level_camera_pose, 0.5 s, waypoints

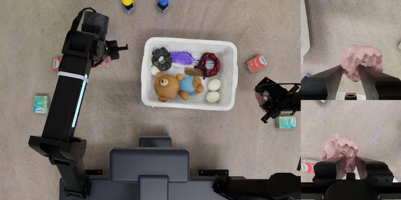R 427 706 0, -11 99 -6, -75 -12 -65, 20. L -147 702 185, 2 98 18, -99 4 -12, 31. Camera 853, 1 100 2, 100 -2 0
R607677250489599494425488435020 L463675296502598518401504488031

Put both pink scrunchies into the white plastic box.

R580673260482598493475489404000 L503673291529594516417516554000
